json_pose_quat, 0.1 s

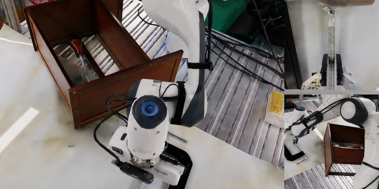R 606 142 26, 1 9 -100, 9 -99 -9, 12. Camera 886 203 776, -57 -22 -79, -49 86 11
{"arm": {"position": [0.606, 0.142, 0.026], "rotation": [0.045, -0.998, -0.043, -0.005], "gripper": 0.012}}

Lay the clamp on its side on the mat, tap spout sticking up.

{"arm": {"position": [0.603, 0.143, 0.025], "rotation": [0.042, -0.998, -0.043, -0.003], "gripper": 0.027}}
